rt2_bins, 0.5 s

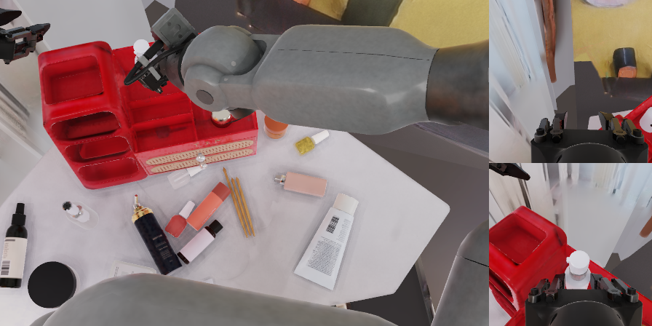R 478 196 242, 30 52 -80, 87 -50 1, 38. L 474 359 334, 68 -18 -71, -25 -97 0, 51. Camera 108 -32 1107, 26 5 -97, 18 -98 0

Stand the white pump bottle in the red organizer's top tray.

0 127 128 98 128 129 128 186 128 128 128 128 128 128 109
